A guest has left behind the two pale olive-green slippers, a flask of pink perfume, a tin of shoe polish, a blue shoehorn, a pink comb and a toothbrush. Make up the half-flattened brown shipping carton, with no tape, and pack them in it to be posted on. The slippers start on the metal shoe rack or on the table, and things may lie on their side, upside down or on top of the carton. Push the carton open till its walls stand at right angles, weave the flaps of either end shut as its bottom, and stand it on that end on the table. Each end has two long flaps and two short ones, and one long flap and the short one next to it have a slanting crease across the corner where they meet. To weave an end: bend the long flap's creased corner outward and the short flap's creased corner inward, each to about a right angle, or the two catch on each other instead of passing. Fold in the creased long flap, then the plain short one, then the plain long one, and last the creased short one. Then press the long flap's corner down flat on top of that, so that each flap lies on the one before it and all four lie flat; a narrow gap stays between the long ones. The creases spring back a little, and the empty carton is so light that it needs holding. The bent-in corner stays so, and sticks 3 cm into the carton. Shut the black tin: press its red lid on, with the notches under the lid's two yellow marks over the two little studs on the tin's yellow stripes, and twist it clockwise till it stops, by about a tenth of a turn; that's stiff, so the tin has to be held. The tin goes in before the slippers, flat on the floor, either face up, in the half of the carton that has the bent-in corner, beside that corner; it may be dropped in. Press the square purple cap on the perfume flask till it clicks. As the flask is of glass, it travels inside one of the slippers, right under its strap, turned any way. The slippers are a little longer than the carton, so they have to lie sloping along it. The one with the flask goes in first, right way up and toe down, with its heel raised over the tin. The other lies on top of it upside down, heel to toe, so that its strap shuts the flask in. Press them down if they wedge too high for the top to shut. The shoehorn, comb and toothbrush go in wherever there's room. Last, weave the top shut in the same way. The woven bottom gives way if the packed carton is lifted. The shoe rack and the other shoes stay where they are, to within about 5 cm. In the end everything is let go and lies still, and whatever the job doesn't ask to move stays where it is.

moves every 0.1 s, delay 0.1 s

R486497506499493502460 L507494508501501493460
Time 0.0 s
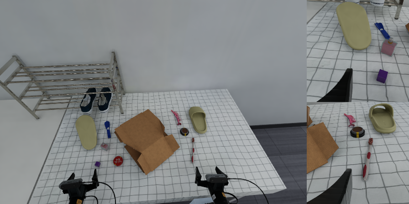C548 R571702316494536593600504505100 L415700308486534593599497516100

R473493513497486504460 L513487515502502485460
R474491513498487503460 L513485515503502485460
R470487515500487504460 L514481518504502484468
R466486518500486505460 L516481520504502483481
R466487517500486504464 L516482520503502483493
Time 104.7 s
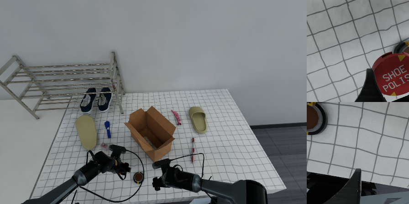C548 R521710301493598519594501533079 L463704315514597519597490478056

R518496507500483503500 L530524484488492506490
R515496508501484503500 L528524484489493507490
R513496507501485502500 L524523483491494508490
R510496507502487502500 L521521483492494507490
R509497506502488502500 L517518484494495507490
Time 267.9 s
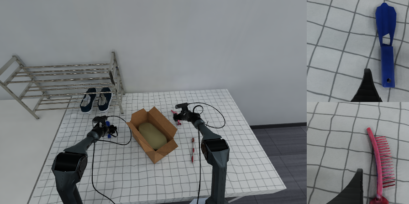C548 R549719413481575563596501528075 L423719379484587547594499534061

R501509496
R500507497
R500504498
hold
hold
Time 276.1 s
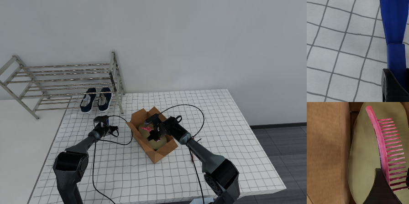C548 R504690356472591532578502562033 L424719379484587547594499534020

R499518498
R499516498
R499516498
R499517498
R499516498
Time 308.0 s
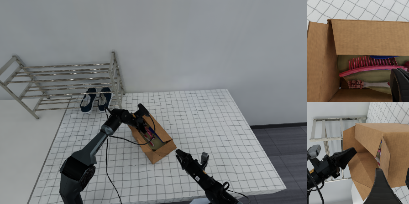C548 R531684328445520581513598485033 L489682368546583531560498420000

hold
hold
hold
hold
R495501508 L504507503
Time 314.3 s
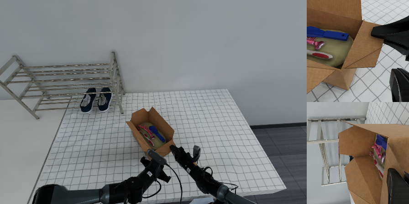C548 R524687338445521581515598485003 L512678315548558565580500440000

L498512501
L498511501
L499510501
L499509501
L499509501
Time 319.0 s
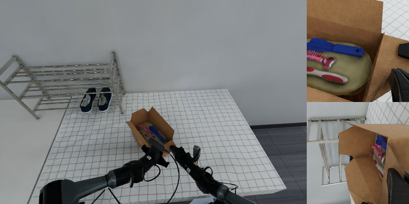C548 R524687338445521581514598485003 L513681332550558565580499440000

hold
L486494499
L473488499
L474489498
L468494497
L463499497
L462501496
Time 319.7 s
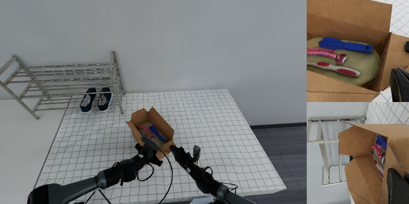C548 R524687338445521581514598485003 L502677331550557565580499440000

L466508496
L470516496
L478525499
L485530502
L493527508
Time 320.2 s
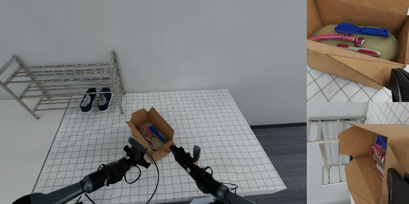C548 R524687338445521581514598485003 L491683331550557565580499440000

L498525512
L497501512500499502500
L496492506
L494469504500499503500
L479462513496495506500
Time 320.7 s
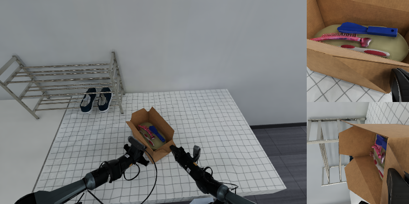C548 R524687338445521581514598485003 L490683335550557566580499440000

L465458522494494511500
L457477521490499513500
L457495516487506512500
L466505509488508509500
L475499509492514502500
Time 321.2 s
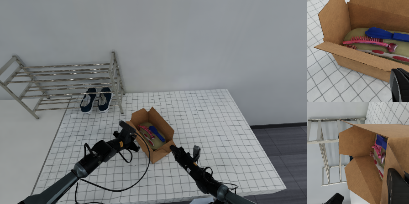C548 R524687338445521581514598485003 L474671345540569560581503441000

L478493512495519497500
L485500512499519495500
L493511508502516494500
L506527506501509496500
L514538506499505498500
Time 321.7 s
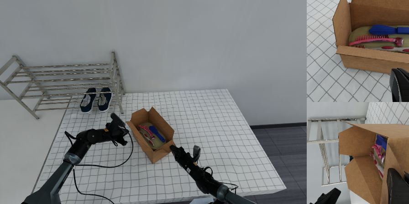C548 R524687338445521581514598485003 L468672350554567551568500427000

L516538508
L521519511
L526500514
L532490517
L534489520
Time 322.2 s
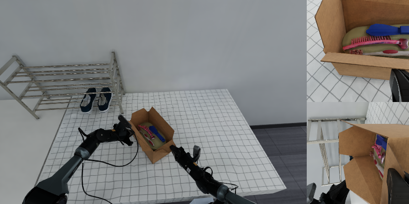C548 R524687338445521581514598485003 L476679356556567549567499425000

L534501520
L533511520
L527520516
L521525512
L510500513
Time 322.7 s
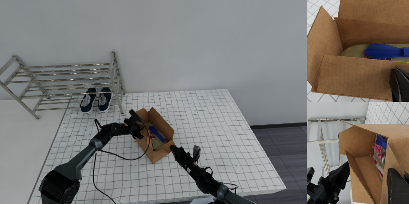C548 R524687338445521581514598484003 L487682364555567549567499426000

L501475516
L492464523
L485465528
L481481533
L481493533497500501500
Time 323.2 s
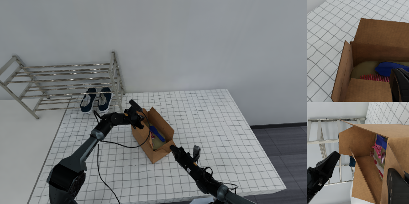C548 R524687338445521581514598484003 L484669376556565551567500426000

L483500531497501501500
L484501531497501501500
L484500532497502500500
L484500532497502500500
L487513526497502500500
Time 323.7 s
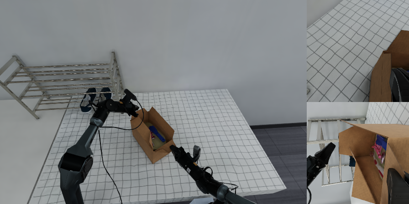C548 R524687338445521581514598485003 L476668392555566551568500427000

L490527518497501500500
L501528499
L512522483
L520512472
L524501467
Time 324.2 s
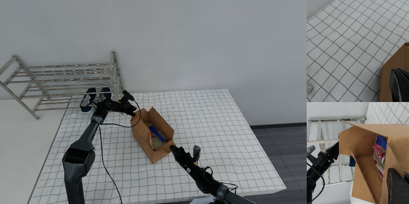C548 R524687338445521581514598485003 L474679393554569548568497427000

L519495475
L516501478
L513507481
L512510481
L511510483
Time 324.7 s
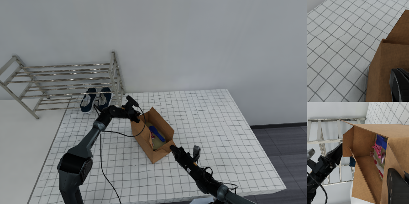C548 R524687338445521581514598485003 L480679386554567550569499427000

L510507486
L510509486498503500500
L509510487498503499500
L509511487498502499500
L509513487497502500500
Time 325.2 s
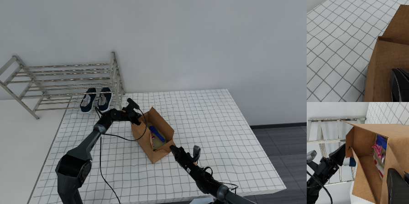C548 R524687338445521581514598485003 L481681384555566551569500427000

L508513487497502500500
L508515486497503500500
L508514487496503500500
L507511488496503500500
L507509489497502500500
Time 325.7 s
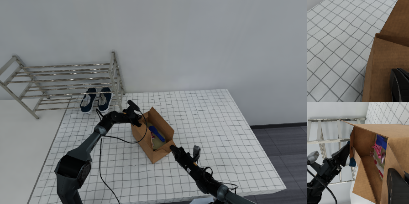C548 R524687338445521581514598485003 L481683383555566552569500427000

L507509489497502501500
L506508489496502501500
L506508490496503500500
L504507491497502501500
L503506493498502501500
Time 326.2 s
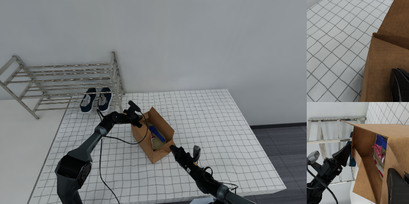C548 R524687338445521581514598485003 L482684382555566551568500427000

L502503495
L500500498
hold
L498498501
L498498502
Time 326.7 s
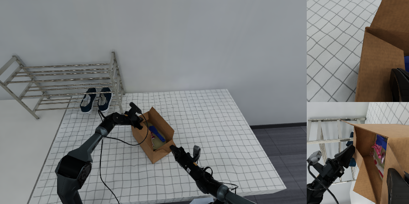C548 R524687338445521581514598485003 L484686380556568548567498426000

L498498502
L498498502
L498498502
L499498502
L499498502
L499498502
L499498502
L499498502
L500498501
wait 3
R500500500500499500520 L496484499500498500500
R500500500500499500520 L493470496500496500500
R500500500500500501513 L494471496499496500500
L485476489498491500500
L476483482497487501500
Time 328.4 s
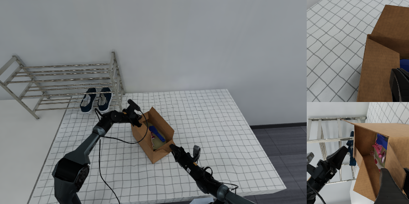C548 R524687338445520581514598485021 L481677379553567552570500429000

L480491484497489501500
R508498488499500499500 L479493485498489500500
R516494475500500498500 L478495484499488500500
R520495470499500497500 L477494483499487500500
R518488476498499491500 L473491481501484499500
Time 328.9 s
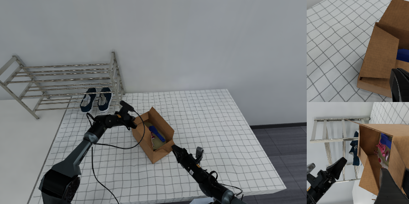C548 R528683333445518582513598488021 L471672371542569558581499442000

R514478484499499486500 L470490479502483498500
R509478490499499487500 L477492483502486498500
R510473494500499485500 L477492482503487498500
R512470495500500482500 L474492479504486497500
R511474496501500484500 L478494482503488497500
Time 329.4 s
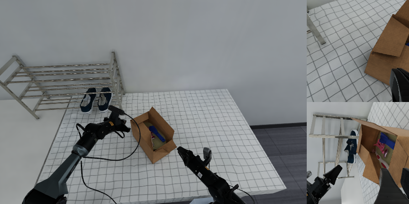C548 R532673328447526580530595489021 L460668362530567568592500460000

R510477500501500482479 L489496491502493498500
R509478504501499480479 L498499498501497499500
R505478510501497477492 L502501500
R502481514501495475500 L502502500
R498486519500493476500 L502502500
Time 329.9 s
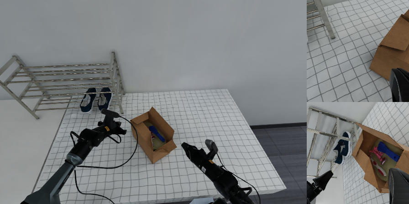C548 R535662331453536580555583495000 L456666359526565571594499466000

R495490522499492477500 L502502500
R492493525499490477500 L502501500
R491494526499490478500
R491496528499489478500
R491497528499488479500
